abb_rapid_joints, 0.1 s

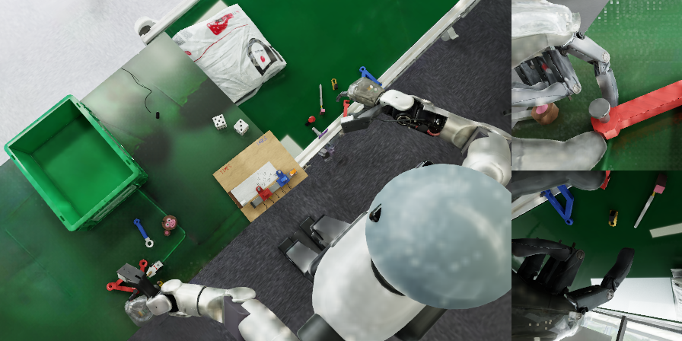R joints 3 -44 12 -110 38 19 17, 349 -343 129, 18 17 -97, 98 -1 18, 54, tips 96 90 104, 39 160 136, 15 103 70, -4 109 76, -20 105 68. L joints -30 6 50 -48 -74 3 27, 382 607 15, 31 3 -95, -3 -100 -4, 18, tips 92 -109 95, 40 -136 131, 15 -101 70, -3 -112 70, -17 -107 70. Camera 246 168 1236, 14 -12 -98, -68 -73 -1
T_ROB_R: MoveAbsJ [2.9,-44.0,11.5,-110.5,37.6,18.9,16.9], vmax, fine, tool0;
T_ROB_R: g_MoveTo 54.1;
T_ROB_R: Set_thumb [95.6,90.0,104.3];
T_ROB_R: Set_index [39.5,160.2,136.3];
T_ROB_R: Set_middle [14.9,103.5,69.9];
T_ROB_R: Set_ring [-3.6,109.0,76.3];
T_ROB_R: Set_little [-19.6,104.7,68.3];
T_ROB_L: MoveAbsJ [-30.5,6.4,49.9,-48.2,-73.7,2.5,26.6], vmax, fine, tool0;
T_ROB_L: g_MoveTo 18.4;
T_ROB_L: Set_thumb [92.3,-109.3,95.5];
T_ROB_L: Set_index [40.1,-136.1,131.0];
T_ROB_L: Set_middle [15.2,-101.5,69.9];
T_ROB_L: Set_ring [-2.7,-111.9,70.1];
T_ROB_L: Set_little [-17.1,-106.9,70.0];

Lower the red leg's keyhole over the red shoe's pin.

T_ROB_R: g_MoveTo 58.6;
T_ROB_R: Set_thumb [95.5,90.4,104.4];
T_ROB_R: Set_index [39.5,159.4,136.3];
T_ROB_L: MoveAbsJ [-30.0,5.6,49.9,-51.5,-73.8,0.2,27.4], vmax, fine, tool0;
T_ROB_L: g_MoveTo 0.0;
T_ROB_L: Set_middle [15.2,-101.5,70.0];
